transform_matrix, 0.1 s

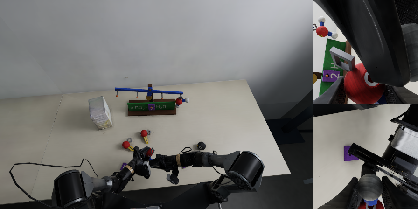R 132 -2 135, 8 89 -44, 16 43 89, 29. L 199 21 117, 68 -62 -40, -54 -5 -84, 45. Camera -87 -25 983, 56 -3 -83, -9 -100 -3
right matrix: -0.984 0.157 0.085 0.132 0.145 0.429 0.892 -0.002 0.103 0.890 -0.445 0.135; gripper: 0.029
left matrix: -0.504 -0.539 0.675 0.199 -0.781 -0.050 -0.623 0.021 0.369 -0.841 -0.395 0.117; gripper: 0.045

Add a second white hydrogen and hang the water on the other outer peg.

right matrix: -0.981 0.162 0.104 0.137 0.166 0.433 0.886 0.000 0.099 0.887 -0.451 0.133; gripper: 0.000
left gripper: 0.000
